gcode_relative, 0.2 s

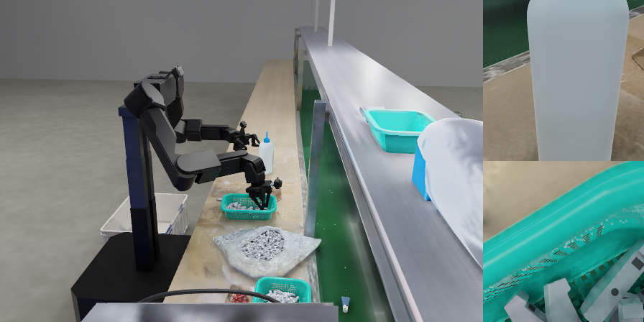R 492 -300 39, 25 -13 -96, -47 -88 -1, 26. L 407 251 106, 72 -67 -14, -68 -73 1, 96. Camera 554 -1829 788, -9 93 -34, 100 10 0

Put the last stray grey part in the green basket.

T1 G91 G1 X-5.5 Y0.3 Z31.3 A-0.1 B-1.2 C2.9 S27.2
T2 G91 G1 X0.0 Y0.0 Z0.0 A0.0 B0.0 C0.0 S96.1
